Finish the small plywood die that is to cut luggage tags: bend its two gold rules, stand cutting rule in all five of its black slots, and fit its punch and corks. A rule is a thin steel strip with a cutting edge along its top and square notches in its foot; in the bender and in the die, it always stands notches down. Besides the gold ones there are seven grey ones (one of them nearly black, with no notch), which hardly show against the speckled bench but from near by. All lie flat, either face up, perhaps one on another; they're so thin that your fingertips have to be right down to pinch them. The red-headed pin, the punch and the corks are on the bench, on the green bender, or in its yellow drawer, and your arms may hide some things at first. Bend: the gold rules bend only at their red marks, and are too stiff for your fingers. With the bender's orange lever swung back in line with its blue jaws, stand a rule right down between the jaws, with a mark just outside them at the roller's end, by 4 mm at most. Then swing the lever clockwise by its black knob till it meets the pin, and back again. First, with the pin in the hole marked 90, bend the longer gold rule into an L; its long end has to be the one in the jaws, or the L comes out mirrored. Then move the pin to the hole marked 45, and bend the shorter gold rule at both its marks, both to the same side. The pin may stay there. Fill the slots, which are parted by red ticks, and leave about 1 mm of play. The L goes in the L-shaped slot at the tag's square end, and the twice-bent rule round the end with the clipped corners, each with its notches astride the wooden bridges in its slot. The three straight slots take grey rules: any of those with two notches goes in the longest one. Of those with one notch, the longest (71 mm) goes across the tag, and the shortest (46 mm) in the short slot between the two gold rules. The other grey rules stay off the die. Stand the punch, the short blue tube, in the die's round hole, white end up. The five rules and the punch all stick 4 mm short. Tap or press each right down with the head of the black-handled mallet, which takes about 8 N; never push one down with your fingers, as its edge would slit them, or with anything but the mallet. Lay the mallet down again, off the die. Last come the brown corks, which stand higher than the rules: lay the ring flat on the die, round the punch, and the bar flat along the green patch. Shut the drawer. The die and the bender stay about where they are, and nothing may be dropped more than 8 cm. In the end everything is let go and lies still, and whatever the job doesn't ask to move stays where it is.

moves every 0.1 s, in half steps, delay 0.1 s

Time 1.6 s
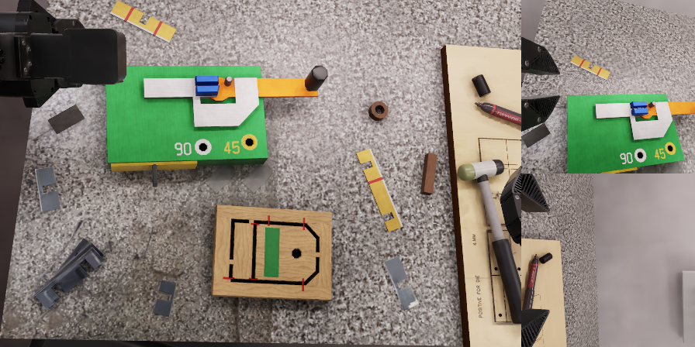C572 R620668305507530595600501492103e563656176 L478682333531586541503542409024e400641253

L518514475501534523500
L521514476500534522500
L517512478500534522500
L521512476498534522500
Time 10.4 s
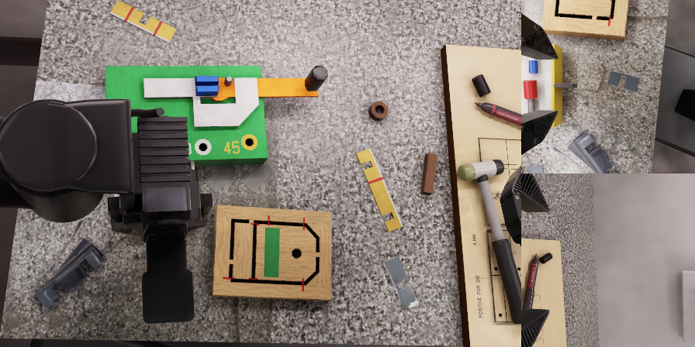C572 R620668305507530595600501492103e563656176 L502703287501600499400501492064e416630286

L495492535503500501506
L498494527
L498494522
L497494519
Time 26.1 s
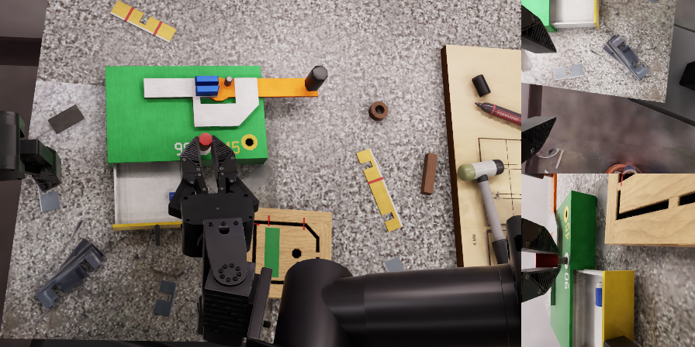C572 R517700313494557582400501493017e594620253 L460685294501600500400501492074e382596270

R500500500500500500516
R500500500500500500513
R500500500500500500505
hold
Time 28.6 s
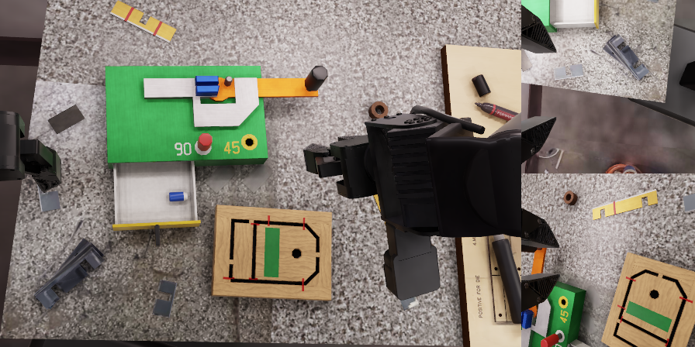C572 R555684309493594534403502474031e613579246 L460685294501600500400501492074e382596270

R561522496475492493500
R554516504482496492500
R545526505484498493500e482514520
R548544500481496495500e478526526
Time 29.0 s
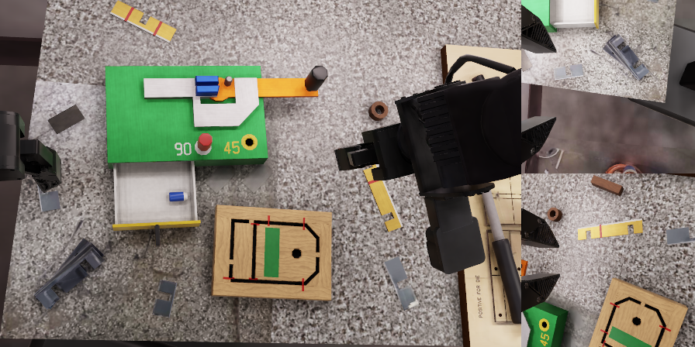C572 R565688309496598520405502470031e610577249 L460685294501600500400501492074e382596270

R546552496481496497500
R542548498483496496500
R537544496485496495500
R532538498488498496500
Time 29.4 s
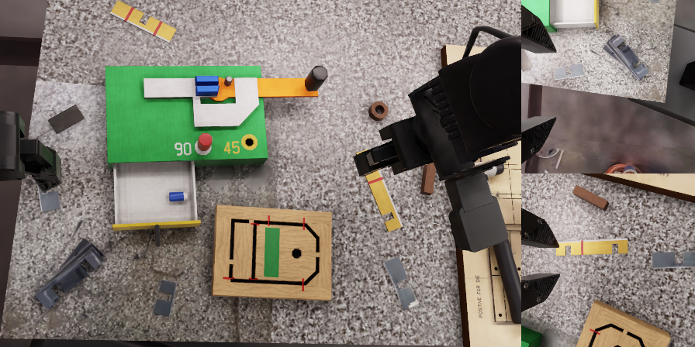C572 R574697308498600508406500466031e605582255 L460685294501600500400501492074e382596270

R526532496488498496500
R521524498490498497500
R510522498
R506520498
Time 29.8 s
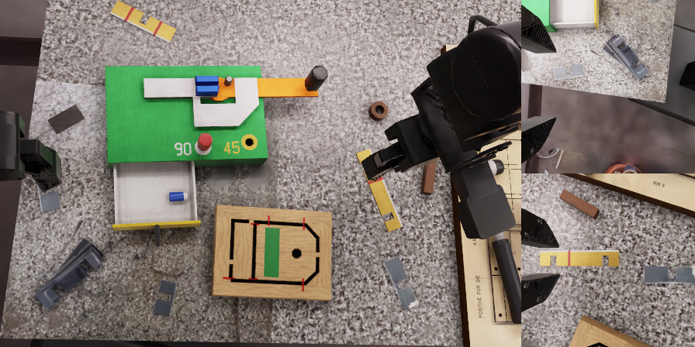C572 R578703308499600501407499464031e600585259 L460685294501600500400501492074e382596270

R503518497
R502516499
R502516499
R501516497
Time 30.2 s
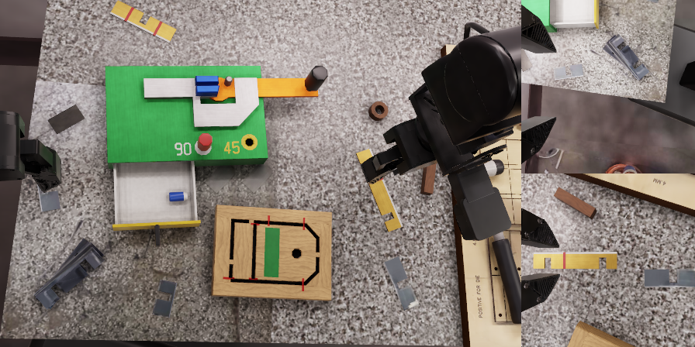C572 R579706308499600500407500465031e600587259 L460685294501600500400501492074e382596270

R501512497
R502506499
hold
hold
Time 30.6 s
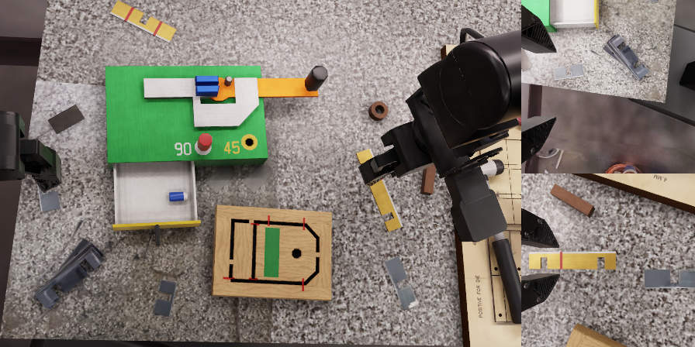C572 R579708308499600500407499465031e599588259 L460685294501600500400501492074e382596270

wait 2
R499510498
R499518498
R501520497497500499500
R501518497
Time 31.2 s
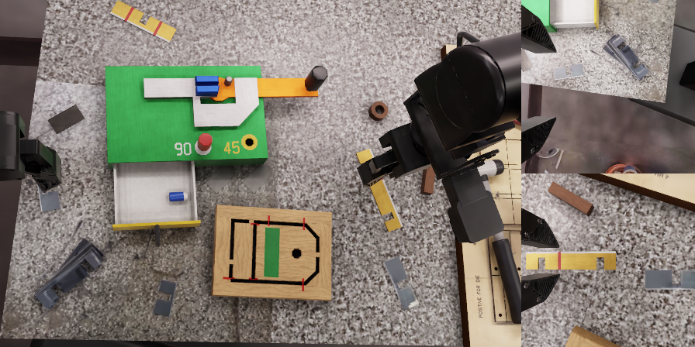C572 R579710308500600500406500465031e599590260 L460685294501600500400501492074e382596270

R499516498
R499510498
R501510497
R501512497
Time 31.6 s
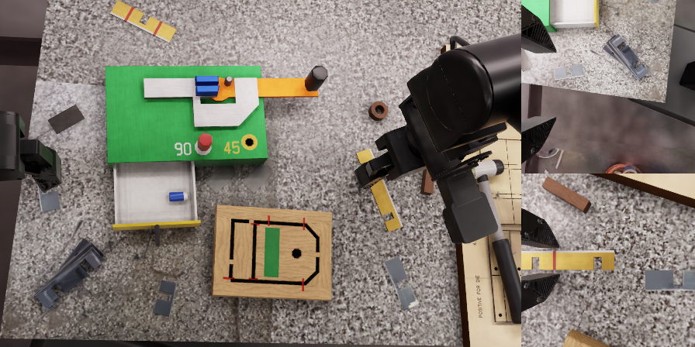C572 R579713307500600499407500464031e598591260 L460685294501600500400501492074e382596270

R500510496
R499504498
R499504498
R499504498500498500481
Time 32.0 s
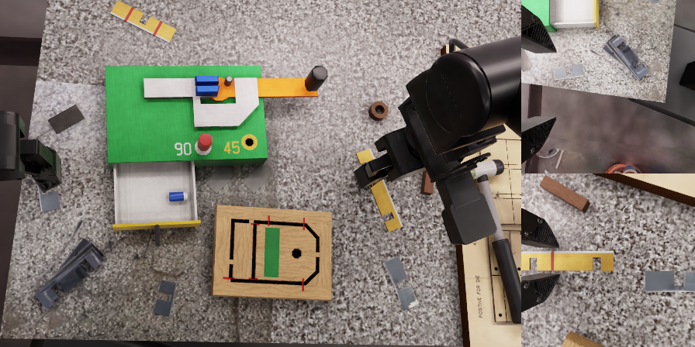C572 R579714307500600499406500465032e598592260 L460685294501600500400501492074e382596270

R498504496500498500481
R500500496500500500486
R503500497499500498490
R503500497499500498490
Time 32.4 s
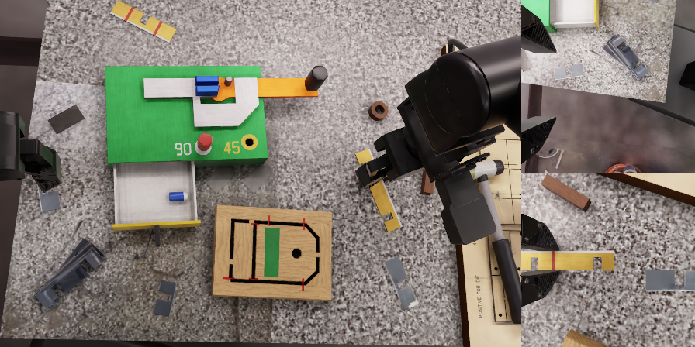C572 R579714307500600500407500464023e598592260 L460685294501600500400501492074e382596270

R501500497500500500490
hold
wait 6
R502482499
R502464499
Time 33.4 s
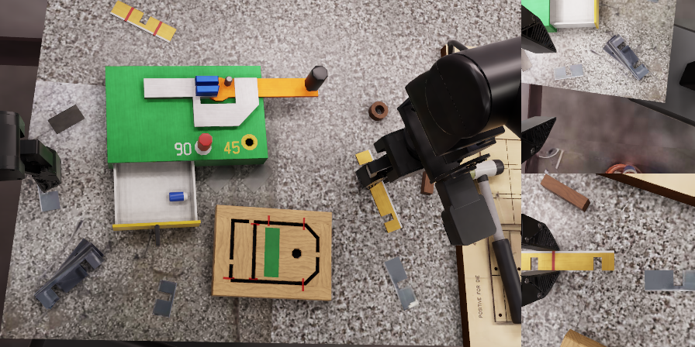C572 R579713307500600499407500464023e598591260 L460685294501600500400501492074e382596270

R494464500496514495490
R483474501491528493490
R474484500489534494490 L512496497507514501460
R475490497488536492490 L526490496514530503460
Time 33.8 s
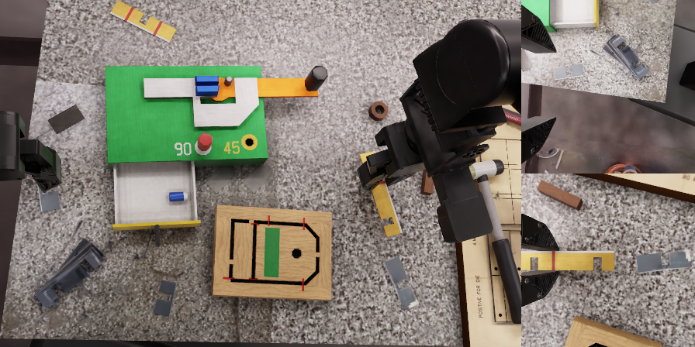C572 R577708305503600494403501477023e596590261 L460685294500600501400500494070e382596270

R479492496488536492490 L537486491515538500460
R479492496487534490490 L537486491515538500466
R481492495487534490490 L534488493516538502478
R478492494487534490490e490524502 L536488492515538500488
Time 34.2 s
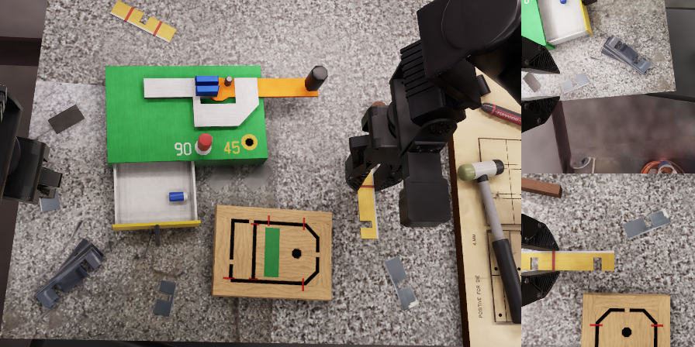C572 R572705303505598483400506504023e591593264 L465683293500599512402498519022e384599273

R480492493487536490490e497524497 L536490494515536500500
R471494492489538494490 L536490494515536500500
R477492492488536492490 L538490493515538500500
R477490490488534492490 L536490494516538502500
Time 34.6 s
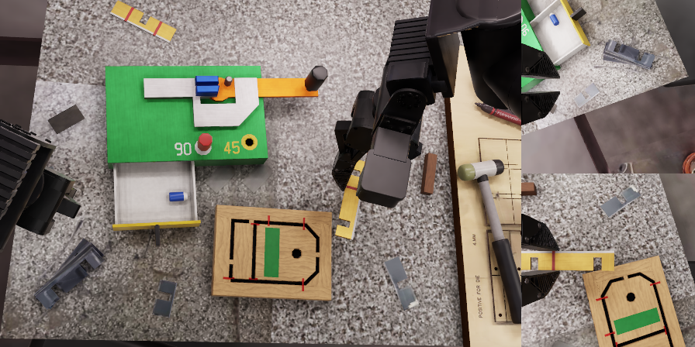C572 R568703302506596472406514530023e590596264 L472681292504597523410493543015e388603277

R475492491488536492490 L536492494516536502500
R475490491486536493490e506514493 L538494493515538500500
R477490490486534493490e508516492 L536496494515538500500
R468492490487536495490 L537496496515536500500
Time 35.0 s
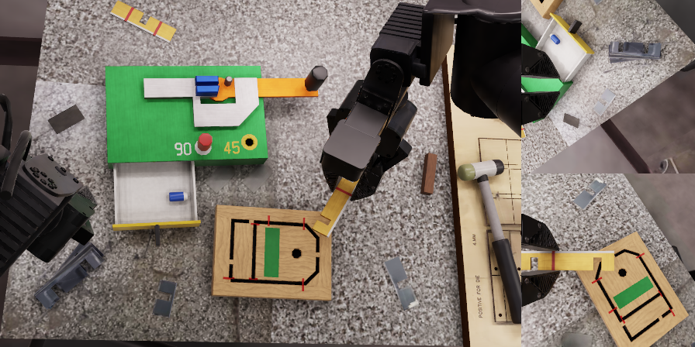C572 R564701300503592462418524551024e590597264 L479679292510594533425485564015e393606282

R470490491488536492490 L538498493515536500500
R473488492488536492490 L538498493515538500500
R474486494488536492490 L536498492515538500500
R476486495488536492490 L536498494516538502500
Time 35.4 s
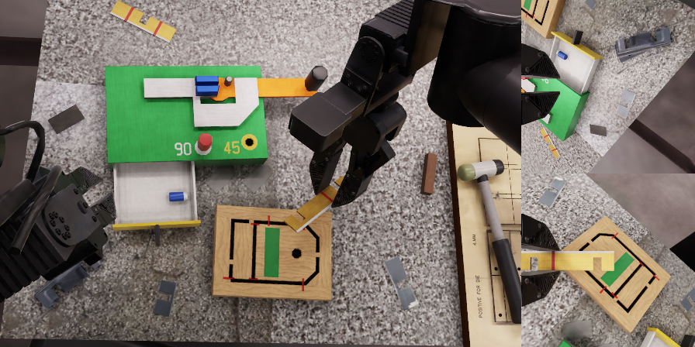C572 R558700297496588453436534569024e590598264 L485679291519590540444476580015e398609286

R475486493488536492490e507506495 L536500492516536502500
R474486494488536492490e507508495 L538498493515536500500
R468488491487536495490 L537498491513538501500
R471488492487536495490 L536498494515538500500e528520510
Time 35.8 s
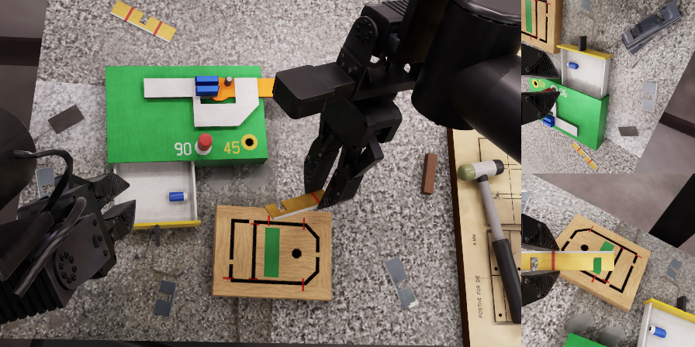C572 R553697295488584447459545579024e591598263 L492679290528585544467466588015e404612289

R474488494488536492490 L536500494517536499500e526522506
R474488494488536492490 L537502489515536500500
R472486494489536494490 L536502487514538503500
R474486495489536494490 L535502490516538502500
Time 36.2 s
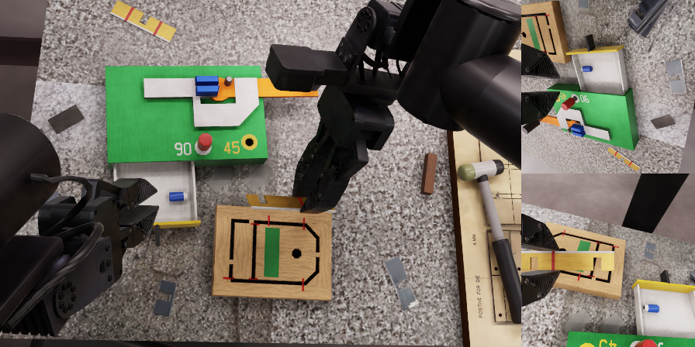C572 R548695293478579443484555582024e591598263 L499679290540580545491455589015e408614291

R476486495488536492490 L536504492515536500500
R474486495488536492490 L535504490513536501500
R472486496488536492490 L532506489516536502500
R475486497488536492490e507510495 L532504489516538502500e515462526
